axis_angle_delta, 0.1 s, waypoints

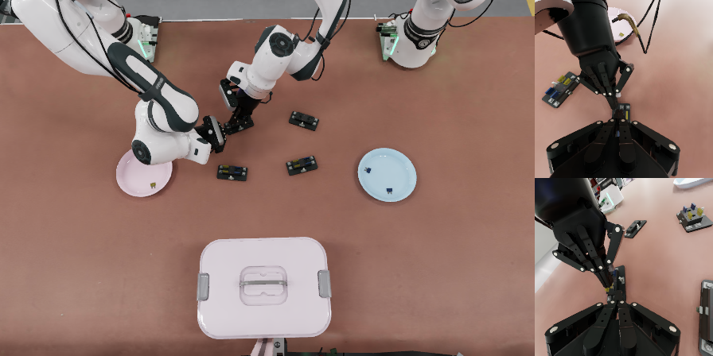R 327 -137 27, -54 52 -66, 84 33 -43, 1. L 302 -113 53, 11 -45 -88, -91 -40 9, 3. Camera 869 28 1034, -35 -3 -94, -1 100 -2

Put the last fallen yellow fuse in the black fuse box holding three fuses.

right position: 0.1 0.3 -0.9; rotation: 0.52 0.10 0.85 1.3; gripper: 0.0
left position: 0.1 -0.1 -0.5; rotation: 0.01 -0.87 -0.49 0.5; gripper: 0.0
